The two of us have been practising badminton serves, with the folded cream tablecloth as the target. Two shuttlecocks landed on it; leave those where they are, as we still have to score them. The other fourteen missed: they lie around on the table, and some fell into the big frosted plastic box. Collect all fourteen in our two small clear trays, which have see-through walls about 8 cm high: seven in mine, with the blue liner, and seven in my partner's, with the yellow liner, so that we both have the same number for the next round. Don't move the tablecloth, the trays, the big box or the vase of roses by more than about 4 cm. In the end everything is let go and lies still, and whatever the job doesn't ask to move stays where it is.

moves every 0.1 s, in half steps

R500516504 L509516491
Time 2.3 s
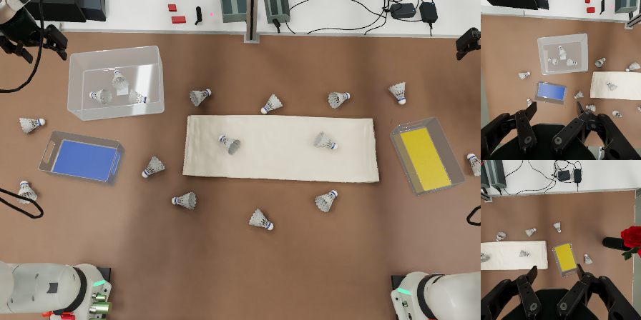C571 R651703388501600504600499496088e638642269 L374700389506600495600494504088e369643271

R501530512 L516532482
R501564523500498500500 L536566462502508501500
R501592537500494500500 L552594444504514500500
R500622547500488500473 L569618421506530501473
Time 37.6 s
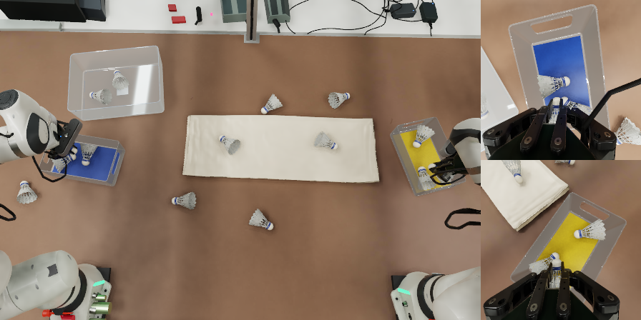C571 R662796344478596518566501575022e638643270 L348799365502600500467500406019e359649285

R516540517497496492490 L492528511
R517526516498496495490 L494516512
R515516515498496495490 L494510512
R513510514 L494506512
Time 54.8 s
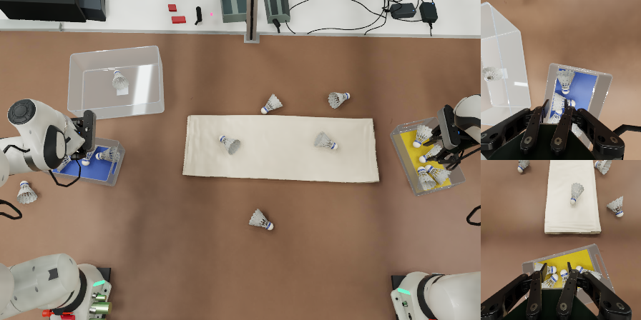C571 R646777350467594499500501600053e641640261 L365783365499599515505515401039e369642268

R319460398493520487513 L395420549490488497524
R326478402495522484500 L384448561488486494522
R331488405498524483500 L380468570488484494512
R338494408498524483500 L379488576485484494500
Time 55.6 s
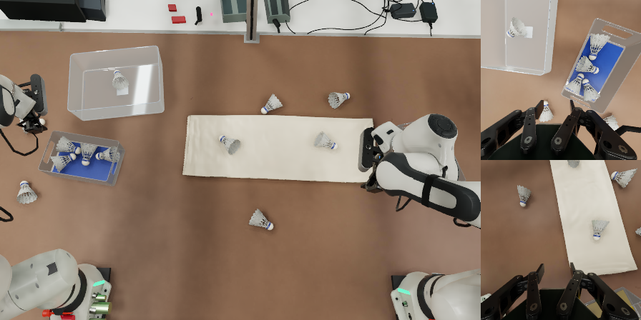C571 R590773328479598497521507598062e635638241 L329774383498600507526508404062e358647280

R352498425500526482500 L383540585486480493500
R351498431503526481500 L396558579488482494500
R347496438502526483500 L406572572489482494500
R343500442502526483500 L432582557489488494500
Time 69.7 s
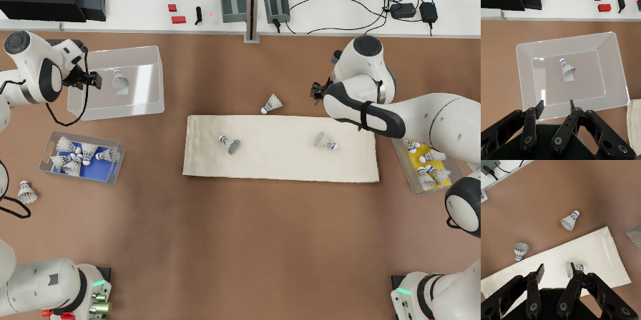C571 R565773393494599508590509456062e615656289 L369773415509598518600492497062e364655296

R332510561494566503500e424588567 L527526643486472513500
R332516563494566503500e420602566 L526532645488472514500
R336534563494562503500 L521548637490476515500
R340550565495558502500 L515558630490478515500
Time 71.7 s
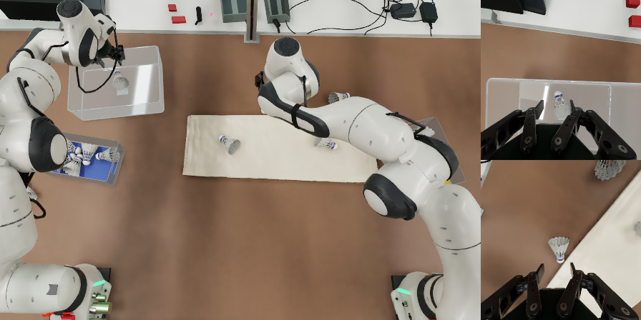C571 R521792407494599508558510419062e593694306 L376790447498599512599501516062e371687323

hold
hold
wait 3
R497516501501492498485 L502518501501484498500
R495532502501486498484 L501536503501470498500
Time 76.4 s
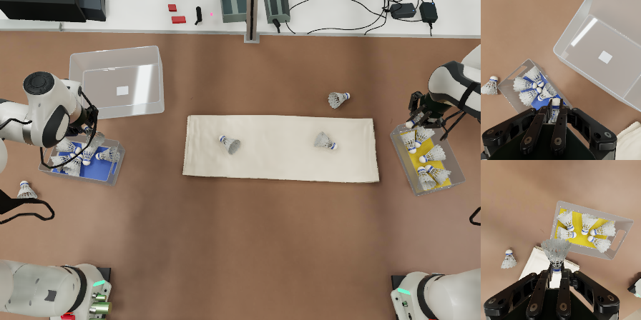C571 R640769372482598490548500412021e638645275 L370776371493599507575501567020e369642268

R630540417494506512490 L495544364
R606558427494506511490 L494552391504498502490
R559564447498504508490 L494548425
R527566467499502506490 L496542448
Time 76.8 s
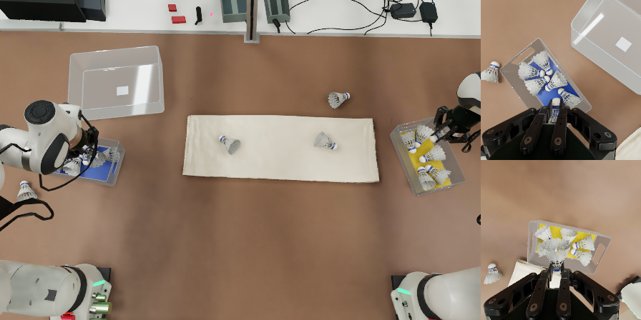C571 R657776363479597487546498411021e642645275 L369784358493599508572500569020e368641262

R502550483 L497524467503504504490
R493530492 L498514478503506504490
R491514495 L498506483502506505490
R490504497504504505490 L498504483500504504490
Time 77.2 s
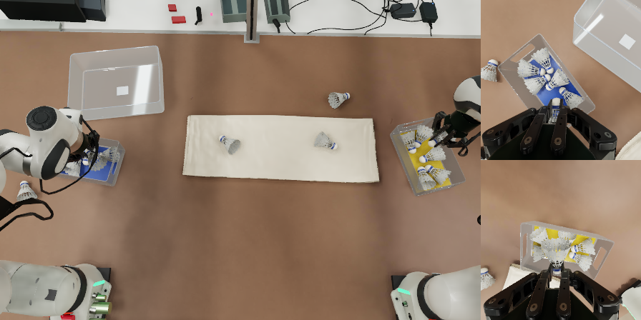C571 R658781361479597486547497412021e642646278 L369786357493599508572499569020e368641263

R490500497504504505490 L498504483
R491500495504502505490 L498504483
R494500495 L499502484
R495500493 L502500488
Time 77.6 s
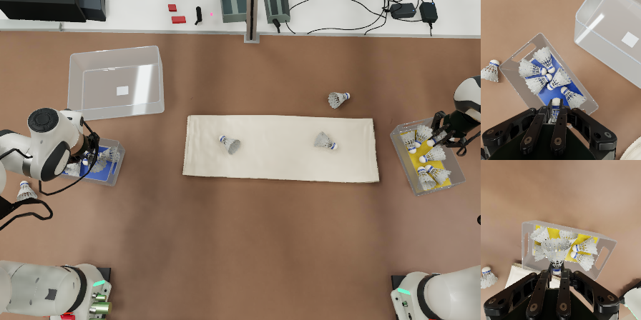C571 R657782362477597487546499411021e642646278 L369787355492599508573501568020e368641263

R497498492 L502496492
R499496493 L502494496
R500494496 L501492498
R501492498 L500494500
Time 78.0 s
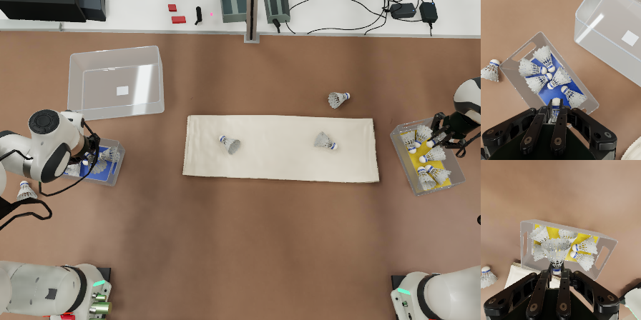C571 R657782361477597488546500411021e642646278 L369787355492599508574501568020e368641262

R501494498 L498496499
hold
hold
hold
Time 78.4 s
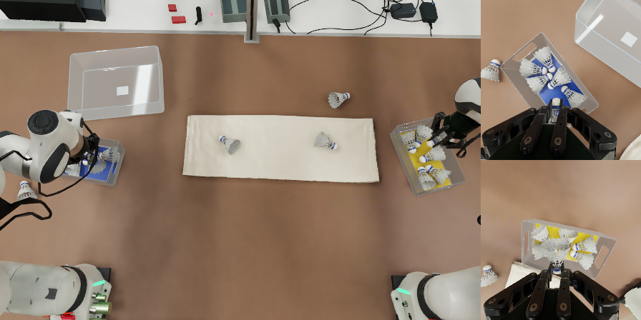C571 R657781361477597488546500411021e642646277 L369786354492599509573500568020e368641262

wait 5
R500520504504500488490 L499514502
R500538509508500480490 L497524501
R496564512517500464490 L496544503
R491580513521500452490 L497562505
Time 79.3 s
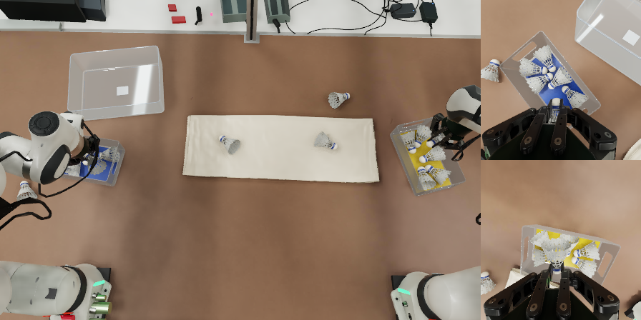C571 R659786363487599494546501411021e641646277 L368788354491599509574501567020e368641263

R485580508515500463490 L499568506
R484574501509500478490 L499568506
R496558495504502488490 L500560509
R511546492501502494490 L499550511
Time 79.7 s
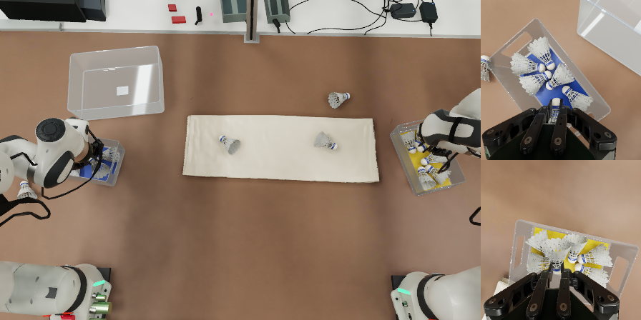C571 R656796362498600500547501412021e638647280 L369796353491599508574501567020e369643271

R512536490 L497540514
R512528490 L496532516
R507520495 L495524518
R504514500 L495516518
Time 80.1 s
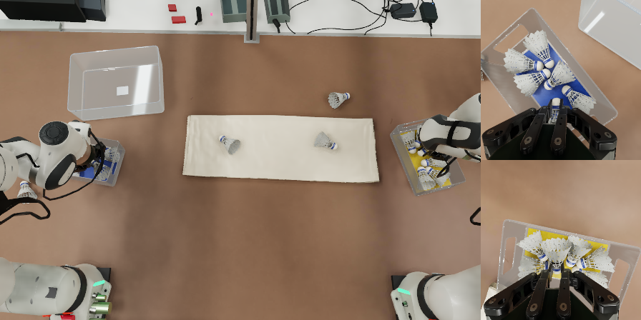C571 R657799360499600500546500411021e638648281 L369800353492599508574501567020e369644275

R503510504 L495512518
R502508505 L495508518
R501508507501500498517 L495508518503498499518
R500508504501500498517 L495508518503498499518
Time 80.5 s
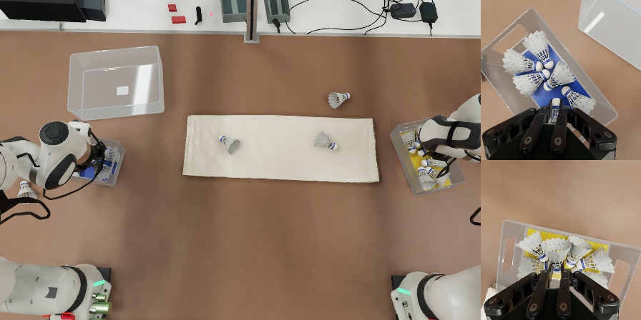C571 R658799360500600500546500411025e638648282 L369800353492599508574500568023e369645276

R500508504500500500517 L495508513502498501518
R498506504500500500509 L497508510500498500511
R498502504 L502506505
R500498504 L504502502
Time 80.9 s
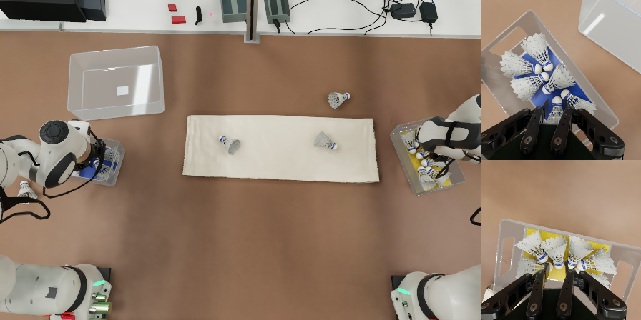C571 R657800360500600500547500411038e638648282 L368801355492599509573500568038e369645278

R500478504 L505484498
R500456504 L506464497
R494416508 L504428493
R486378509 L503394486
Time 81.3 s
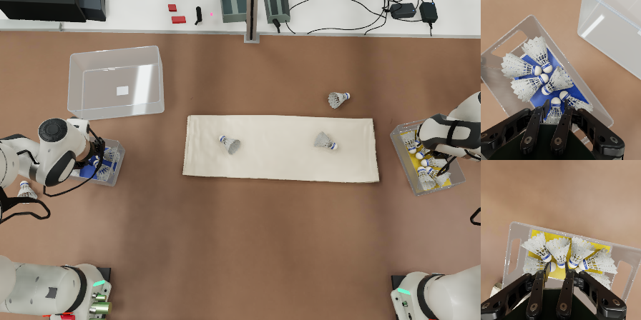C571 R657796362500600501547501412038e638647280 L368799356492599509572499569038e369644275

R459362531 L479370475497506501500
R434358549 L458358464496508500500
R405386574496502500524 L420374449495512497524
R386416592494502499524 L390394438494516495524
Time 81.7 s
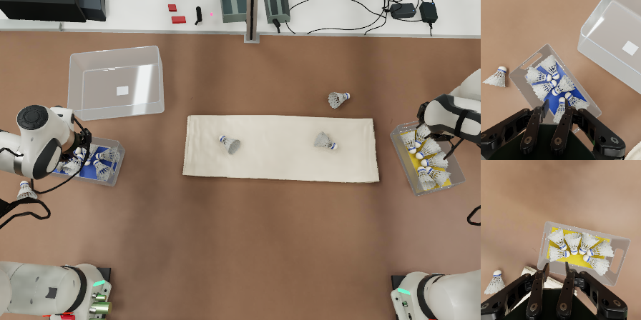C571 R647777372499600503546504412045e637644273 L360781356491599509574501568045e367641259

R377452605493502496522 L366428428490518493522
R377478614491502495513 L360454422489520490512
R380500622491502495500 L363478421489520490500
R382512630491504495500 L367492426489522490500
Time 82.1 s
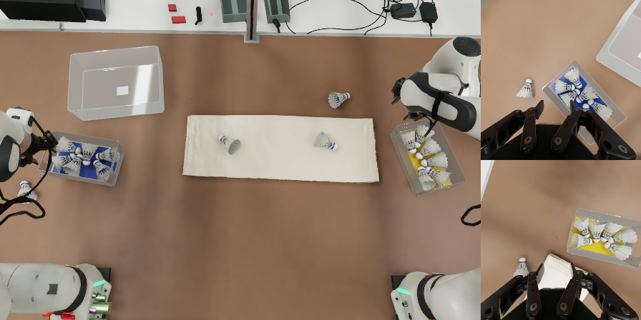C571 R627772389498600504547504412062e632648281 L336774349493600506578502563062e362640249

R383522633491504495500 L373508431490522488500
R382528635490504497500 L375518437490522488500
R383546633492504498500 L381542447489520490500
R385562629492504498500 L387562457489520490500
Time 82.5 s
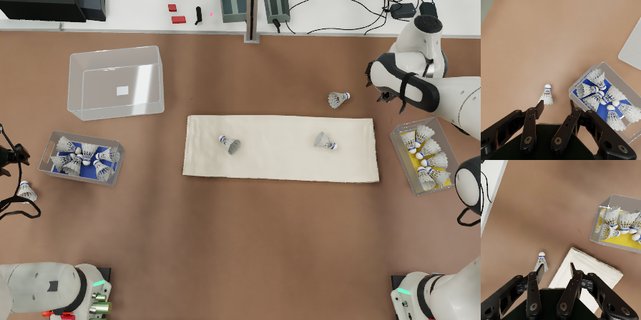C571 R610775407499600503546503411062e625659296 L315777340497600503583501556062e359641250

R406584606493504496500 L416582474490518493500
R426598585493504496500 L439596484493516496500
R454590557493504496500 L467588494495512497500
R473574533495502497500 L485576499495510497500
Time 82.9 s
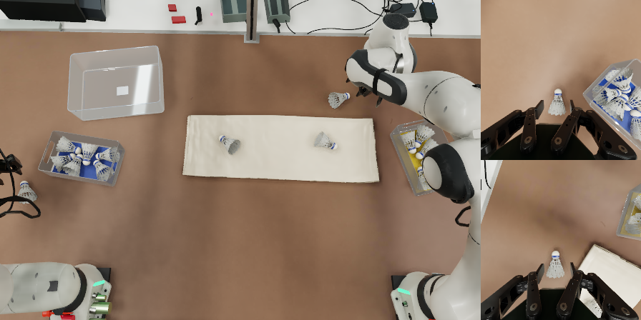C571 R599790419499600502546502411062e620674308 L305789336499600501585500553062e357642264

R487538520495502497500 L496546503496508498500
R490510511 L502522505498508499500
R492492507 L508506506499506497500
R492486503 L511498506502506496500
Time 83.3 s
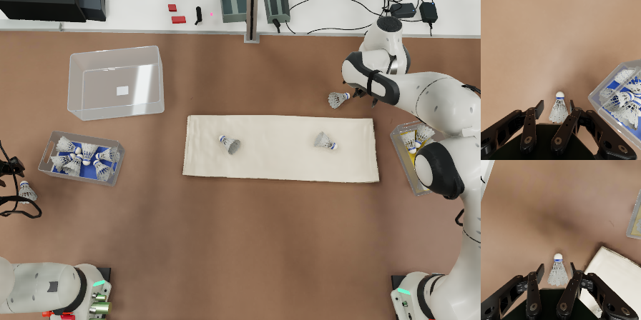C571 R598794421500600502546502411062e619679311 L304794336498600499586503552062e357644271

R495488497 L512496504503504495500
R496490495 L512498502503504495500
R496494495 L513498500503504495500
R497496496 L512498499
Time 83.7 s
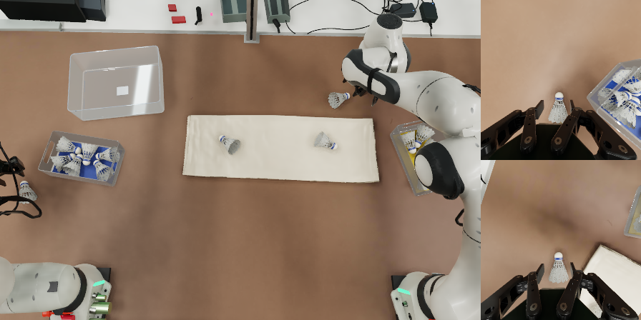C571 R598793421500600500545500411062e619679311 L304794337499600500586501550062e357644271

L510498498
L508498497
L506498497
L506498497
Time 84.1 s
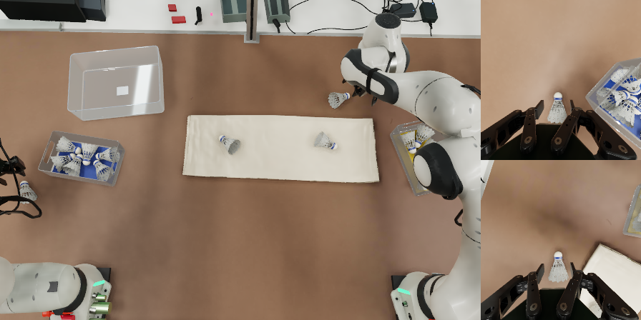C571 R598793420500600500545499411062e618680311 L305794337499600500587500550062e357644271

L505498496
L505498496
L505498496
L503498495
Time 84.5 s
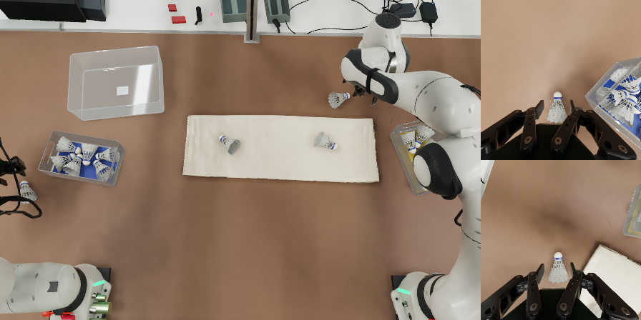C571 R598793421501600500545499411062e618680311 L305794337500600500587500550062e357644271

L502498496
hold
hold
hold
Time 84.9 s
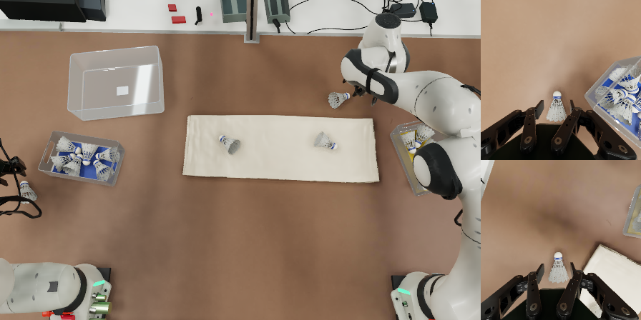C571 R598793421501600500545499411062e618680311 L306793337500600501587499550062e357644271

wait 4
R500516500 L498518499
R503534499 L496534498497502501500
R503556499 L495556497499504502500
R504572502 L490574497
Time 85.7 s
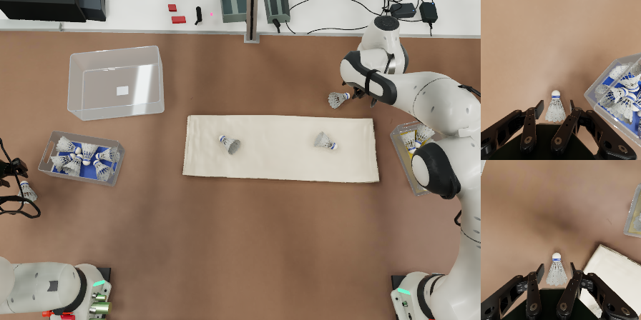C571 R598797419501600498545498411062e618681312 L307796336503600501587497549062e357645273

R503570508 L487578500497502505500
R501564512 L484576501496502507500
R500548513 L482564504498502508500
R498536517505500503500 L477552509499502506500
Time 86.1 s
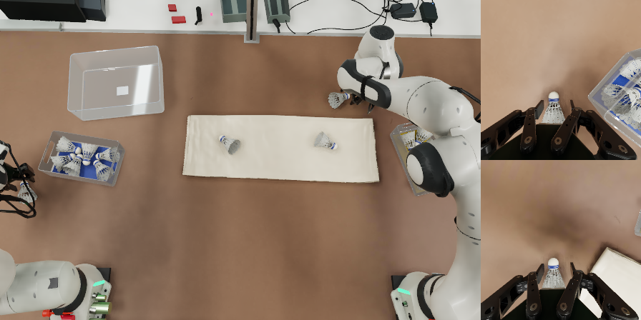C571 R599806418501600497544497410062e618685314 L308805335503600500588498548062e356648281

R496522516505500503500 L477534510499500506500
R496512516505500503500 L476522512499500506500
R498506517505500503500 L477514513501500507500
R498504517505500503500 L482512513502500505500
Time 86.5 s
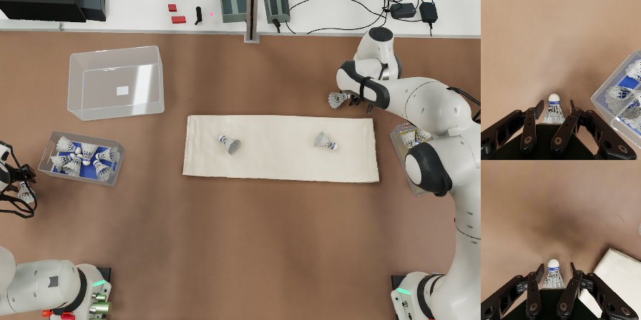C571 R599807419501600497544497410062e617686314 L307807335502600499588498548062e355649284

R499506515505498503460 L483512511502498505460
R499506511505498503460 L484512510502498505460
R499506506504498502460 L485512508500498504460
R499504502502498501460 L490510506498500504460
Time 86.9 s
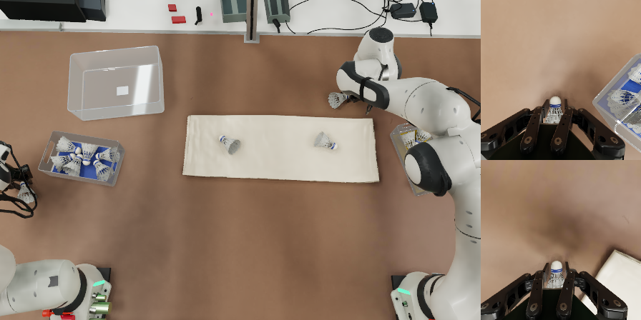C571 R599808421501600500544500410036e618687315 L305808336501600500587499549034e355650286

R498502499499498502460 L494508503499500502461
R498498499499498502469 L496504503499500502471
R498476499500498500478 L500484500500500500480
R498452499500500500481 L503468499500500500480
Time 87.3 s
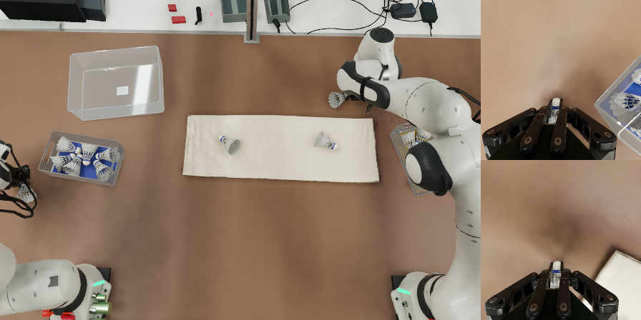C571 R598808421500600500545500411019e618686314 L304808336500600500588500548019e355650286

R505402491500500500481 L505432498500500500481
R510358481499500497481 L512396499
R534326452497504494490 L535360502500504496490
R556310423495508488490 L554336504501508494490
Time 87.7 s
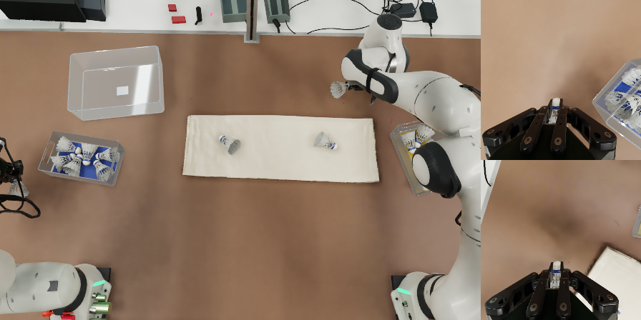C571 R598791424499600503545504411019e619679310 L303797338497600498589504545019e357646277

R591332383495512484490 L584338508502514492490
R613358354497516480490 L604348512504520493490
R630404324497518480490 L631382517501524494490
R637436308497518480490 L650412520500526496490
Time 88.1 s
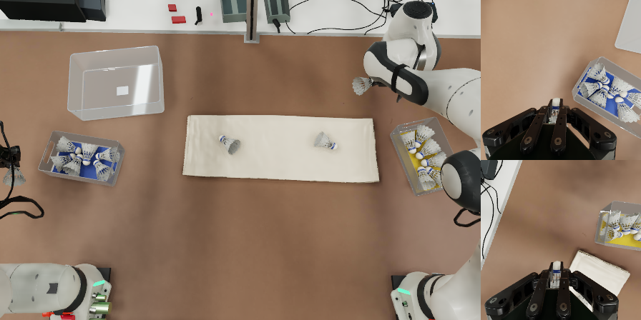C571 R614770412507600504540501408019e623661297 L315776345499600501594501534019e358641256

R640466302501518480490 L662448522499528497490
R639482304503518481490 L662474522496528498490
R634494304505518482490 L658496522496528500490
R631500307507518486490 L655508523496526500490
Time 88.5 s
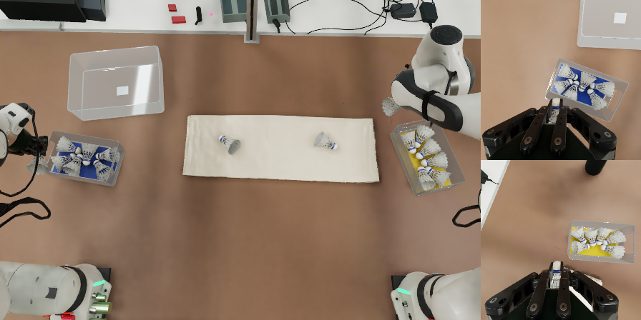C571 R636768389518598503533497406019e630648280 L339772352500600502599500517019e361641252

R626512311509516487490 L646526522496524500490
R622522315508516489490 L636542524496522500490
R602544336508514493490 L604564521496516500490
R583562358506510497490 L577578518497510501490
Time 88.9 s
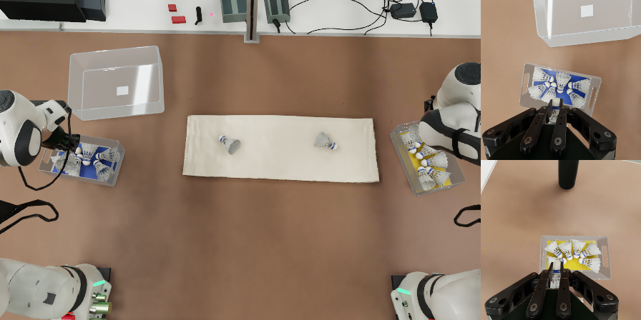C571 R655772368525597505526498404019e637641266 L359777357500600501600500503019e364641258

R551566398505508498490 L542574511
R527564431504506500490 L518564505
R507540461 L504538500
R500522478 L500516500
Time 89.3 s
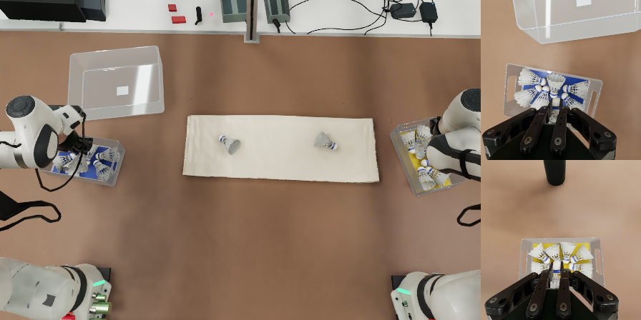C571 R660780359525597505525499403019e639641263 L363787358500600500600500502019e367642267

R503510486
R505506487 L502494501
R505506487 L503494499
R505506487 L504494497
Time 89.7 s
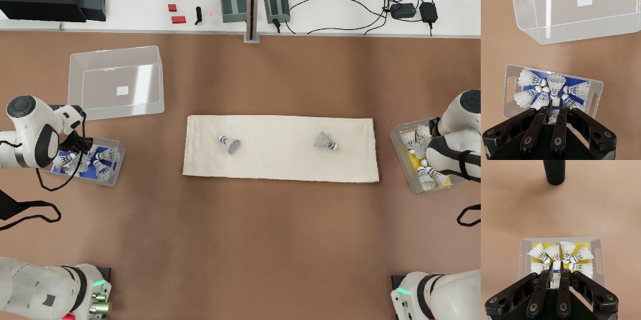C571 R660781358525597506525500403019e639641264 L363787358499600500600501502019e367642268

R505504487 L505496496
R501502489 L503496495
R499498493 L502496496
R496496498 L500496496
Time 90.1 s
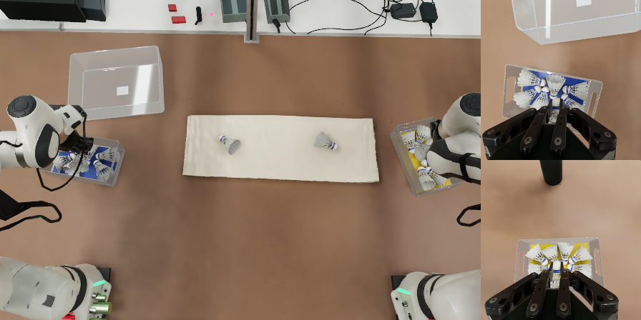C571 R661782357526596506523500403019e639641263 L363787358500600500600500502019e367642268

R496494500 L500496496
R496494500 L500496496
R498494499 L500496496
R499496497 L501498494
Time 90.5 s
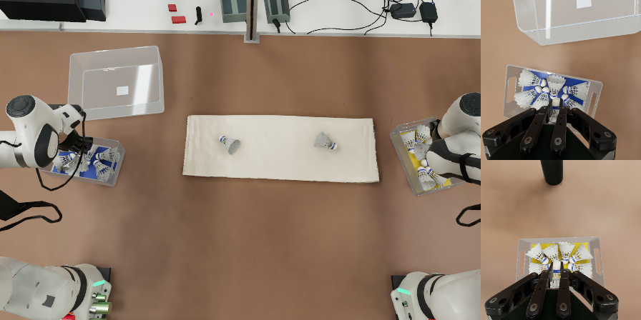C571 R660782357525597506524500403019e639640263 L363786359500600501600500503019e367642268

L501500494
L502502492
L502502492
L501502494
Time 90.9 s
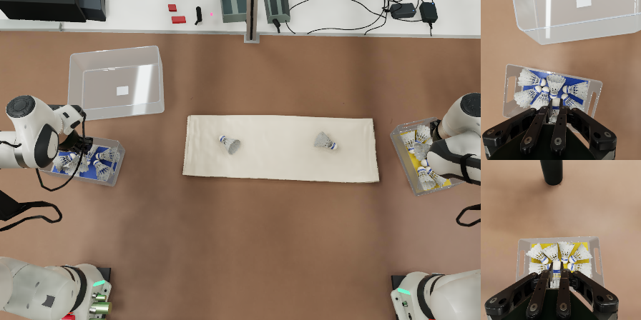C571 R660781357525597506523500403019e640640263 L363786358500600500600500503019e367642268

hold
hold
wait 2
R504520497506500501490 L499516502
R507538495514500503490 L501532503
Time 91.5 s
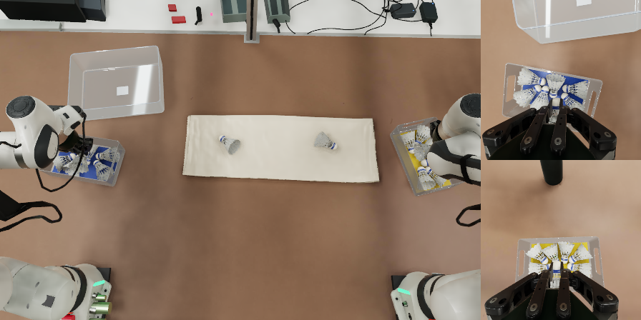C571 R660782357525596508524501403019e640640263 L363787357500600500600500503019e367642268

R507564495522500505490 L501554503
R510584494526502507490 L500572509
R509586496517502507490 L498576512
R507580499509502505490 L495574513
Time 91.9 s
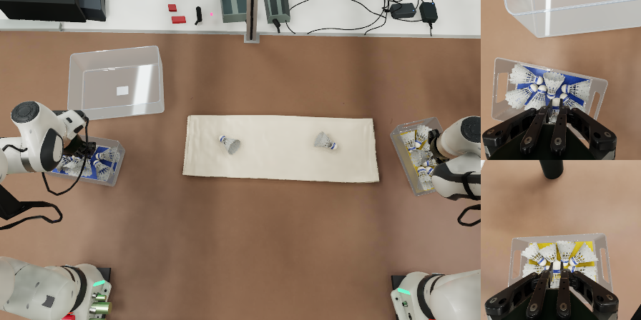C571 R661791354523596518524512404019e640642267 L364793356501600499600499505019e369644273

R505564507 L496564516
R506552514 L496552516
R507536517 L495538518
R509524518 L494524520
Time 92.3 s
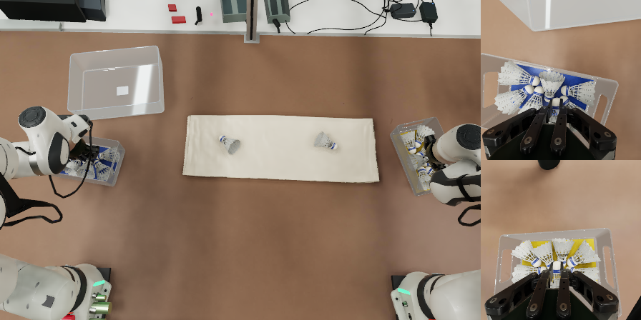C571 R660797353522596518523513404019e639644273 L364799355501600498600500505019e370645278

R509514521 L494516520
R509510521 L496512521
R508508520503500499519 L496512521504504502519
R509510518503500499519 L496512521504502502519
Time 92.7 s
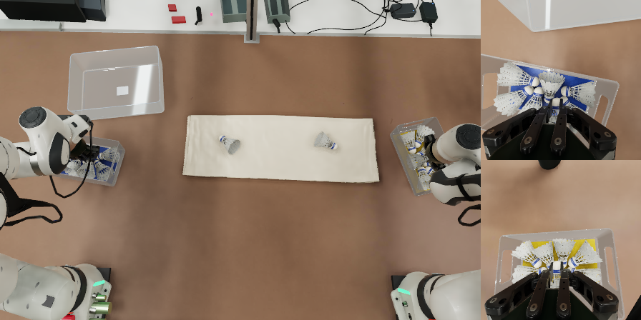C571 R660797354522596518523513404022e638644275 L364799356500600499600500504022e371646279

R508510515501500498519 L495512518502502501519
R506510510501500498512 L494512512502502501511
R503506506 L494508508
L495504504
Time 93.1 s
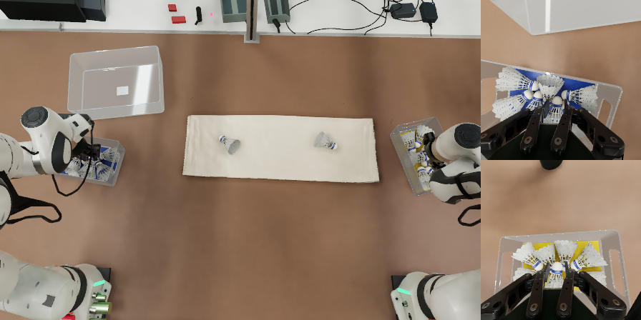C571 R661799356522596519524513404038e638645277 L363801358500600500600500503037e371647281

R500480500 L497482501
R498460499 L501460498
R499418497498500504500 L500416496
R497380492495500506500 L500376491
